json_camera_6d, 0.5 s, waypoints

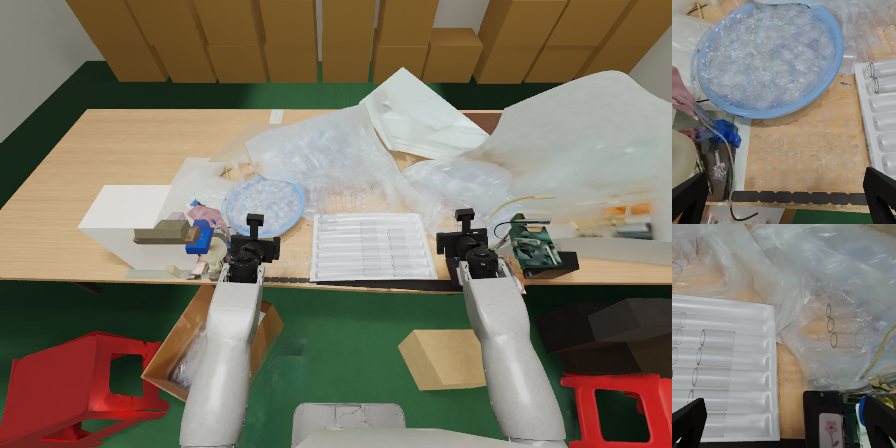R 364 31 838, 11 -32 94, 98 -9 -15, 89. L -235 49 841, -9 -29 95, 99 8 12, 89. Base. Camera 1064, 0 -56 -83
{"right": {"position": [0.364, 0.031, 0.838], "rotation": [-0.135, -0.941, -0.309, 0.984, -0.092, -0.149], "gripper": 0.089}, "left": {"position": [-0.235, 0.049, 0.841], "rotation": [0.115, -0.954, -0.277, 0.989, 0.084, 0.122], "gripper": 0.089}, "base": [0.000, 0.000, 0.000]}

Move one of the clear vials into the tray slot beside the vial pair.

{"right": {"position": [0.364, 0.031, 0.838], "rotation": [-0.135, -0.941, -0.309, 0.984, -0.092, -0.149], "gripper": 0.089}, "left": {"position": [-0.235, 0.049, 0.841], "rotation": [0.115, -0.954, -0.277, 0.989, 0.084, 0.122], "gripper": 0.089}, "base": [0.023, 0.009, 0.003]}
